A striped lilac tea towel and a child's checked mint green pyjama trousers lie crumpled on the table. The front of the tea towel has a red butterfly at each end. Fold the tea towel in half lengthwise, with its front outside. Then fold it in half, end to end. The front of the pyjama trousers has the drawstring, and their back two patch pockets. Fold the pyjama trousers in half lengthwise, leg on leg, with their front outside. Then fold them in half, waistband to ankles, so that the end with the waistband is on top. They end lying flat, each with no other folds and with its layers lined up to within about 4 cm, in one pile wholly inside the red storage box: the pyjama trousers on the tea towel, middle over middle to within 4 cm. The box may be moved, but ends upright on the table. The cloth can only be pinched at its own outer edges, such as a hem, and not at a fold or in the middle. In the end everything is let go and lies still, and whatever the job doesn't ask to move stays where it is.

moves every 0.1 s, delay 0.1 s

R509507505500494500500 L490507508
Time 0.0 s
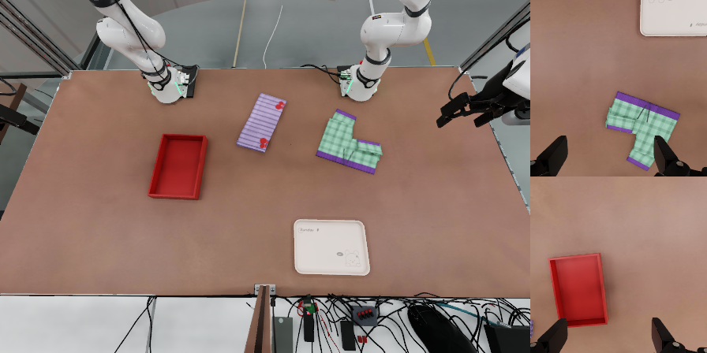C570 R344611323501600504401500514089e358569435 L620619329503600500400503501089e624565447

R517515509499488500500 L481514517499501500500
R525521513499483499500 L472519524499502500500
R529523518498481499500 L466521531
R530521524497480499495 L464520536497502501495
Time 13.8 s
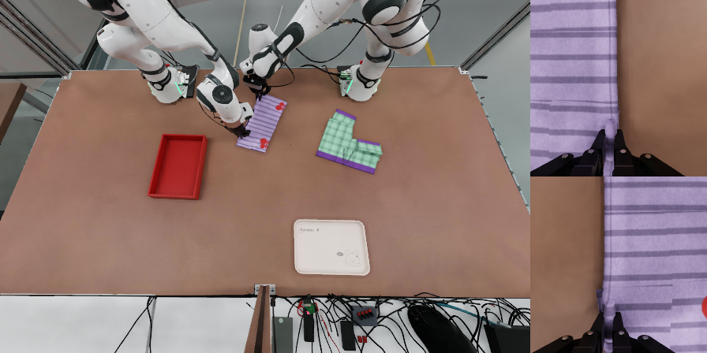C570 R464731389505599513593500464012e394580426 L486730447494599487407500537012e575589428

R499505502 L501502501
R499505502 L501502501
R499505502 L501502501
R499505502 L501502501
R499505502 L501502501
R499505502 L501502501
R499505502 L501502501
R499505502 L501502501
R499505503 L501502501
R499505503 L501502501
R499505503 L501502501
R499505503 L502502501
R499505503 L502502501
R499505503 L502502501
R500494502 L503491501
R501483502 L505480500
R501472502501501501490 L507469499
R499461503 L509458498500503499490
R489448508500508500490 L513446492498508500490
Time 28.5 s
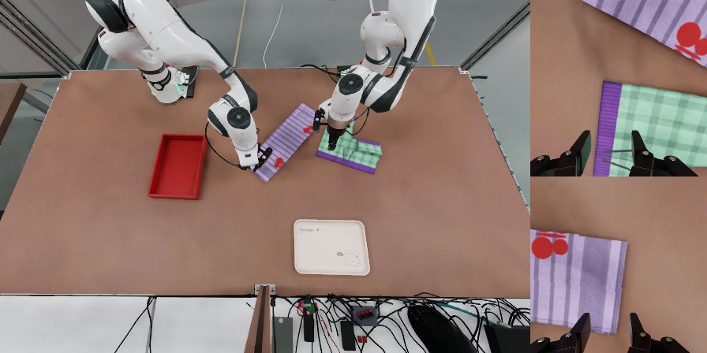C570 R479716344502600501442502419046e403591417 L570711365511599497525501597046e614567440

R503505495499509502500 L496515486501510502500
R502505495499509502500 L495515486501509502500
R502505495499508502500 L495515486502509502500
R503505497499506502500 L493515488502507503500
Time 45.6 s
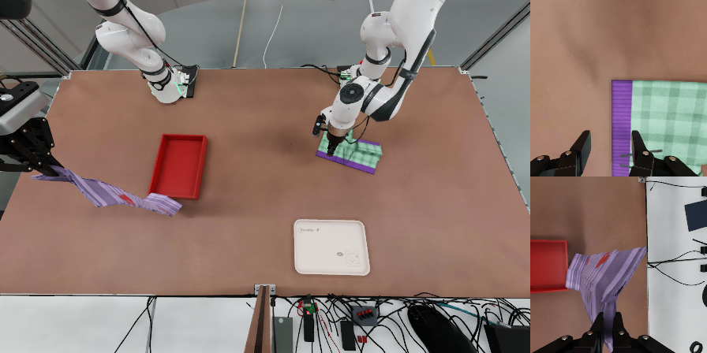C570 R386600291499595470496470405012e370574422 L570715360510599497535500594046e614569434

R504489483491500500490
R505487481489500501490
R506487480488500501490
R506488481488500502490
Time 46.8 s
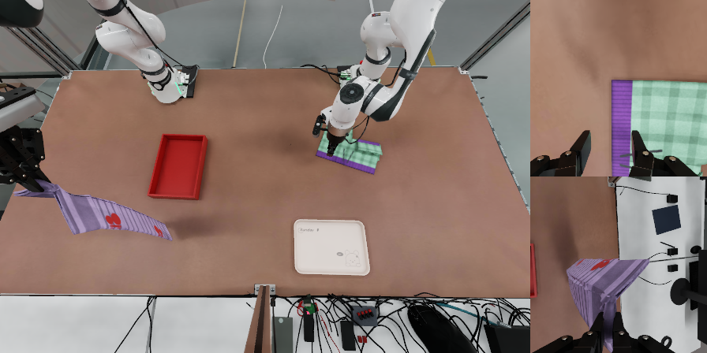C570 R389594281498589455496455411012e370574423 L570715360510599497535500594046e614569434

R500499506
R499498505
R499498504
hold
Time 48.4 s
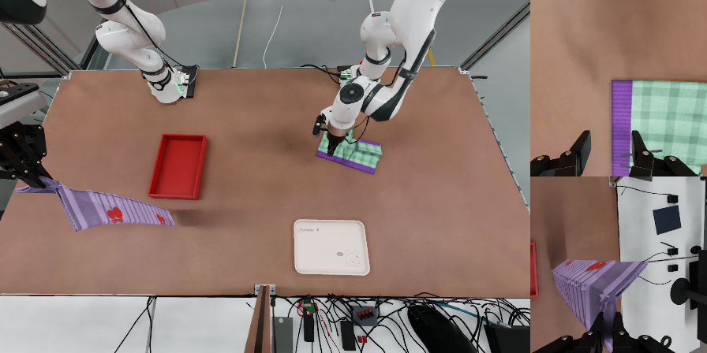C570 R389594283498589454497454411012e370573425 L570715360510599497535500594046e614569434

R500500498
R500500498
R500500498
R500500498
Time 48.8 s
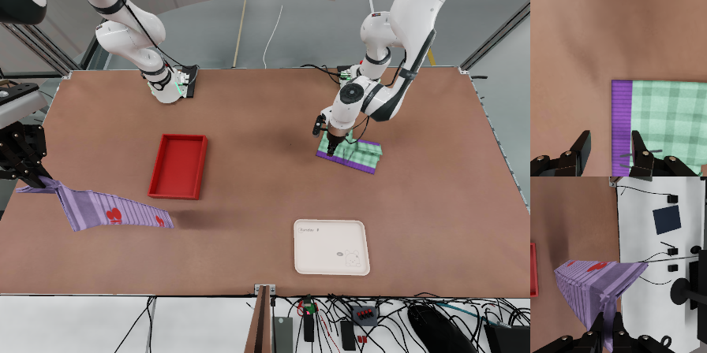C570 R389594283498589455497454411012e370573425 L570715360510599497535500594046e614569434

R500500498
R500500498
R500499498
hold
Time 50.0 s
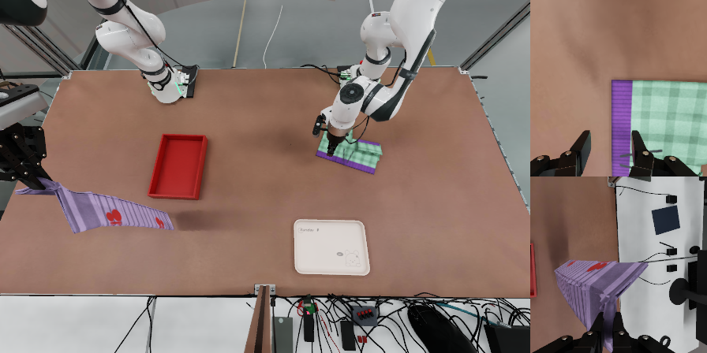C570 R389594282498589454497454411012e370574424 L570715360510599497535500594046e614569434

hold
hold
hold
hold
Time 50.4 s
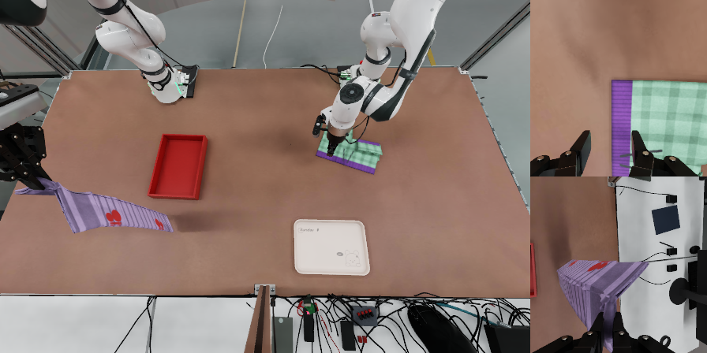C570 R389594282498589454497454411012e370574424 L570715360510599497535500594046e614569434

hold
hold
hold
hold
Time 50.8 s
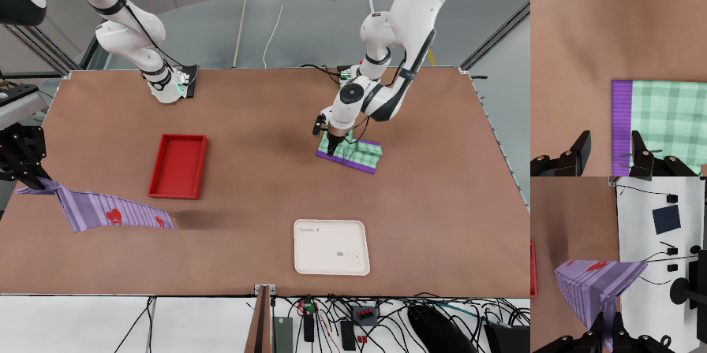C570 R389594282498589454496454411012e370574424 L570715360510599497535500594046e614569434

hold
hold
hold
hold
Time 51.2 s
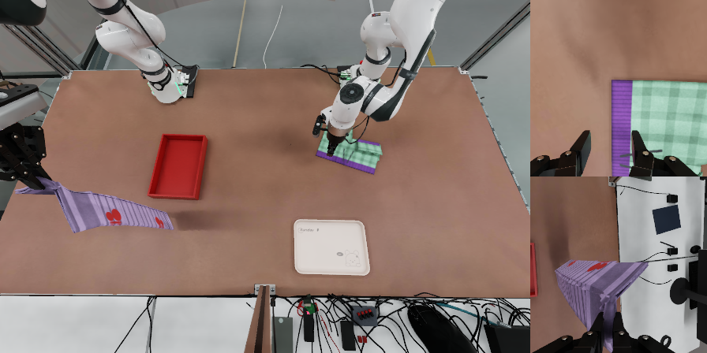C570 R389594282498589454496454411012e370574424 L570715360510599497535500594046e614569434

hold
hold
hold
hold
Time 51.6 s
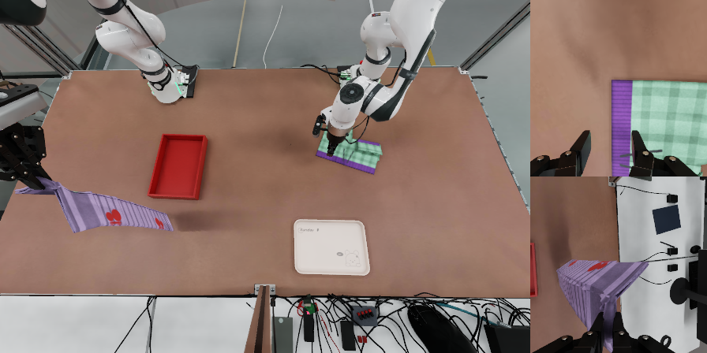C570 R389594282498589454496454411012e370574424 L570715360510599497535500594046e614569434

hold
hold
hold
hold
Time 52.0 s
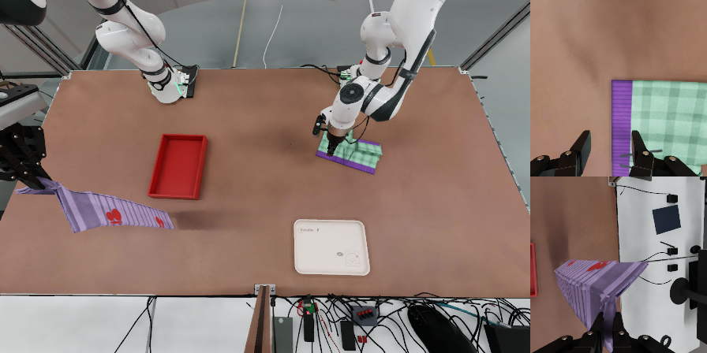C570 R389594282498589454496454411012e370574424 L570715360510599497535500594046e614569434

hold
hold
hold
hold
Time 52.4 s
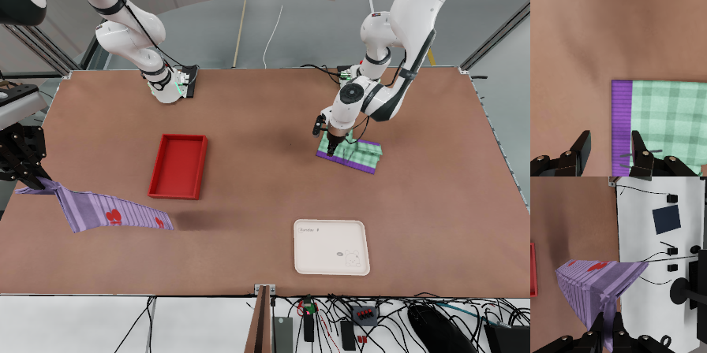C570 R389594282498589454496454411012e370574424 L570715360510599497535500594046e614569434

hold
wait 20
R503505514504500499490
R506510528508500499490
R509512540511500499490
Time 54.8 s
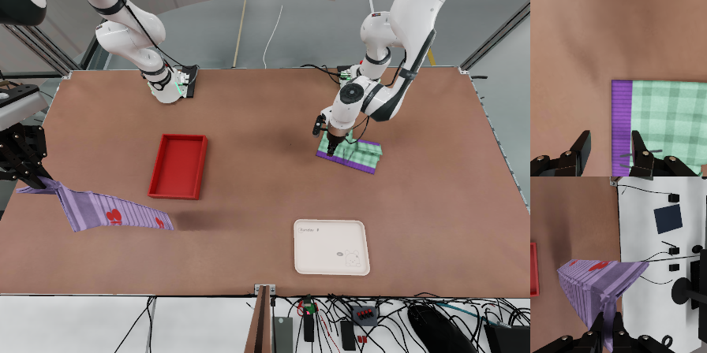C570 R388595284497590457496457410012e370573425 L570715360510599497535500594046e614569434

R512510548511500498490
R512507554509500498490
R510505558507500498490
R508505562506500498490
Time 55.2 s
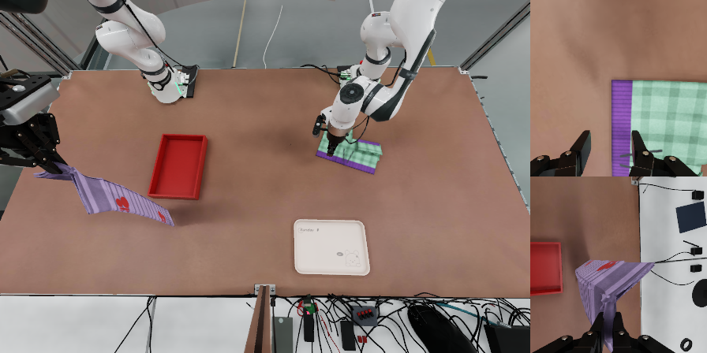C570 R391597296498595467497467406012e369571430 L570715360510599497535500594046e614569434

R505506564506501498490
R503509564505501499490
R502513562505501499490
R502520558504501500490
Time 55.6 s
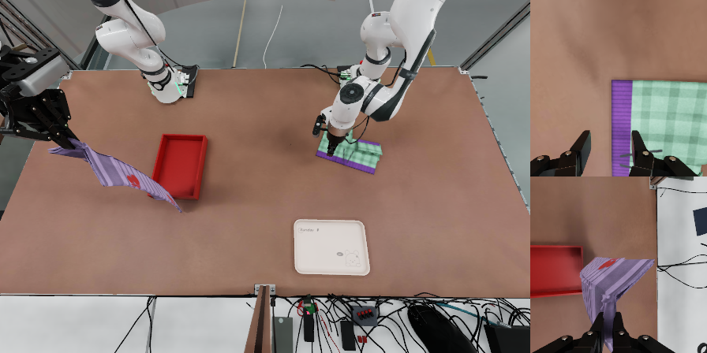C570 R393598309499596472496472404012e366568439 L570715360510599497535500594046e614569434

R501525555503501500490
R501532551502501501490
R500536547501500501490
R500539545
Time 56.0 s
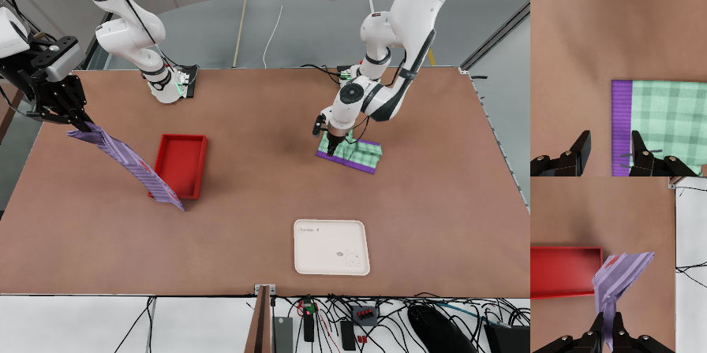C570 R393605322500597477496477403012e363566449 L570715360510599497535500594046e614569434

R499541544500501501490
R499541544
R498540545
R498538545499500501490
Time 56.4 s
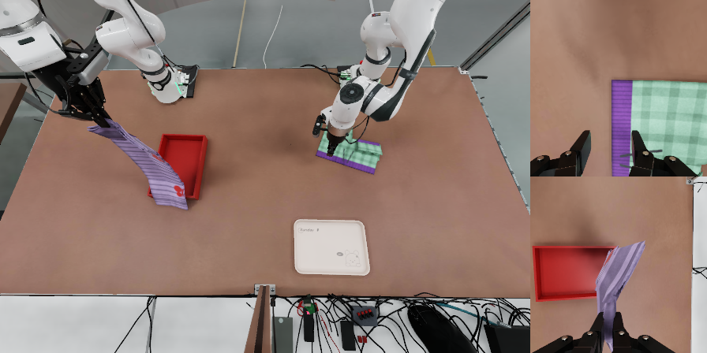C570 R394616332500598480496480402012e360565459 L570715360510599497535500594046e614569434

R498537546
R498536546
R497536546498501500490
R497536546
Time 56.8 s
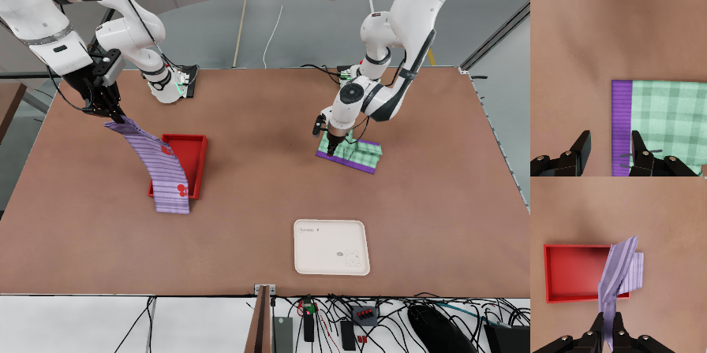C570 R394626342500598482496482402012e356566468 L570715360510599497535500594046e614569434

R497536546
R498536546498500501490
R498537546
R498536545
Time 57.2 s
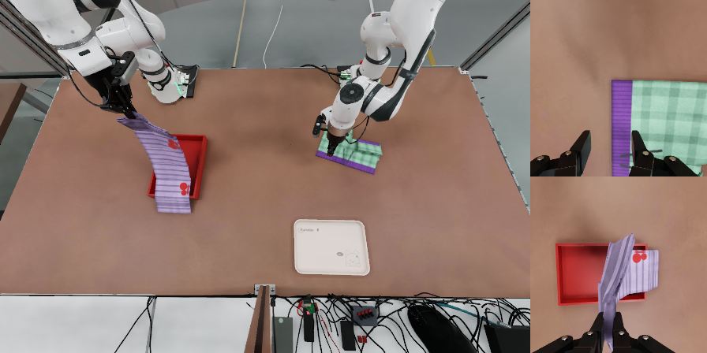C570 R393637355499599484496484401012e353568478 L570715360510599497535500594046e614569434

R497536545497500500490
R497536545497501500490
R497536545498501500490
R498536545
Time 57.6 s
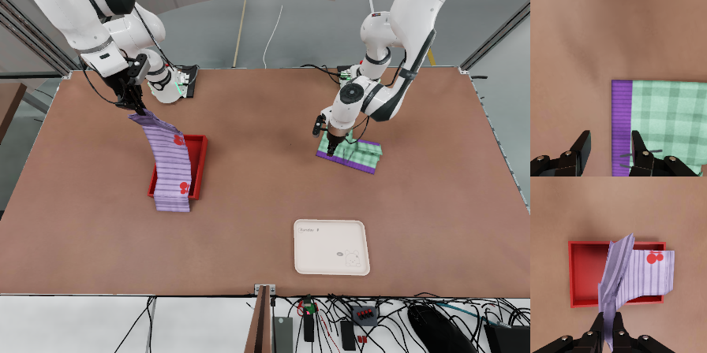C570 R393646364499599486496486401012e350570485 L570715360510599497535500594046e614569434

R499536544
R499534545497500499490
R499533546
R500527546497500498490
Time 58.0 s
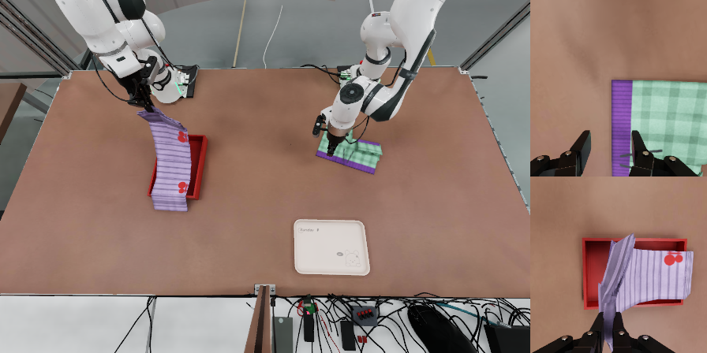C570 R392656375498599487497487401012e347573493 L570715360510599497535500594046e614569434

R501521544497501498490
R503516539497501497490
R503511529498501497490
R502508527498501497490
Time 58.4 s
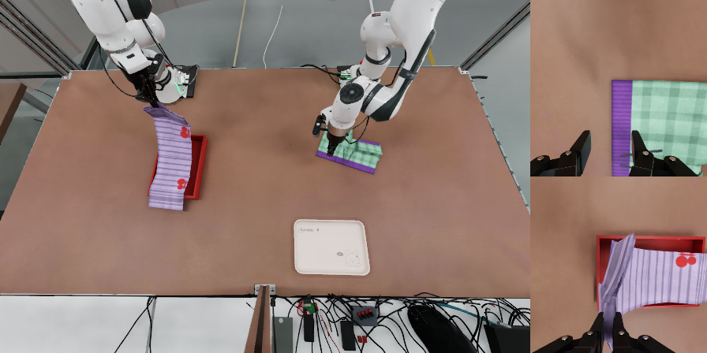C570 R392661384498599487497486401012e343578500 L570715360510599497535500594046e614569434

R502507525
R503507525
R503507524
R502506523
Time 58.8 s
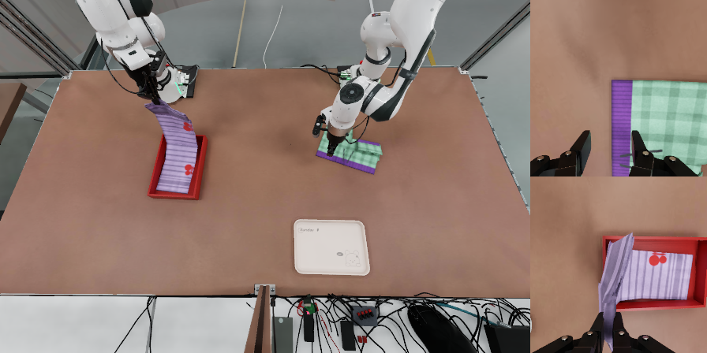C570 R393662388498599487497487401012e341581504 L570715360510599497535500594046e614569434

R502506523
R502506522
R502506522499501498490
R502506519
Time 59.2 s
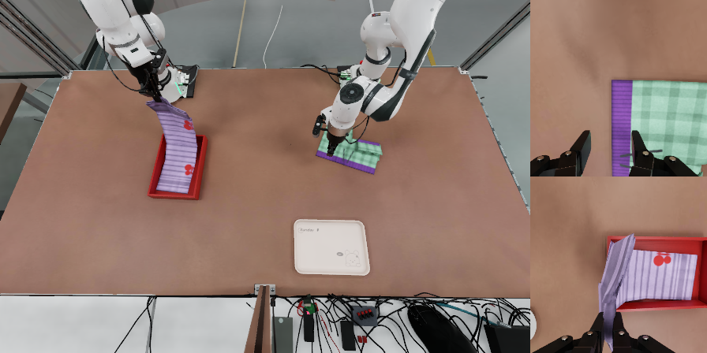C570 R393662391498599487497487401012e339583506 L570715360510599497535500594046e614569434

R501505516
R501505513
R501505512
R502505511
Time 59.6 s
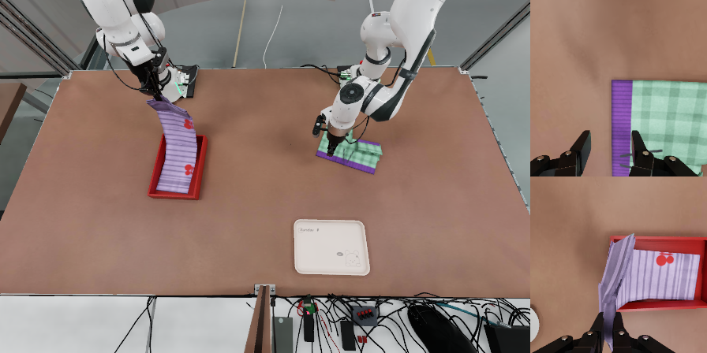C570 R393663392498599487497487401012e339584507 L570715360510599497535500594046e614569434

R502504511
R501503510
R501501507
R500499504
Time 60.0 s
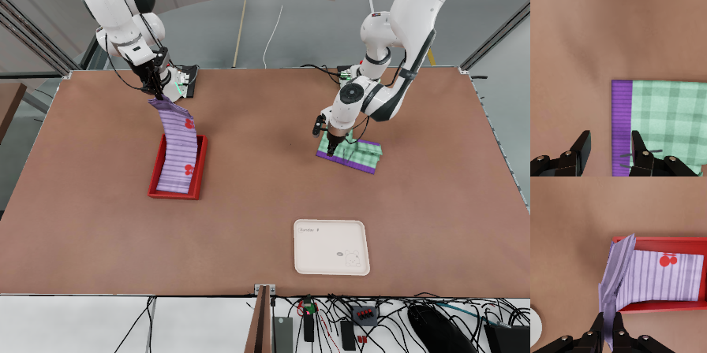C570 R393664395499599486496486401012e337586509 L570715360510599497535500594046e614569434

hold
hold
hold
R501500498
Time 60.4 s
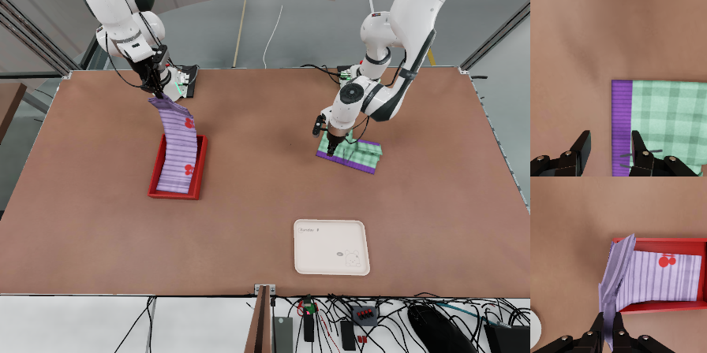C570 R393663395500599485496485401012e336587510 L570715360510599497535500594046e614569434

R501501498
R501501498
R501501498
R501501498
R501501498
R501501498
R500507486503500501490
R499514474505500501490
R499516461508500500490
R497516451510500500490
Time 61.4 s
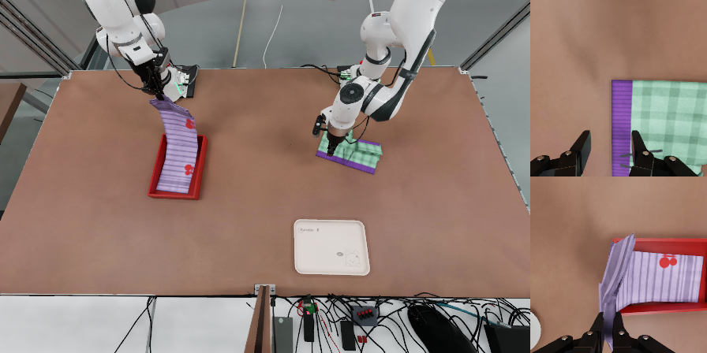C570 R394666393501599487495487401012e339583505 L570715360510599497535500594046e614569434

R494513445511499501490
R492510442512499502490
R490513442508498502490
R489516443505498502490
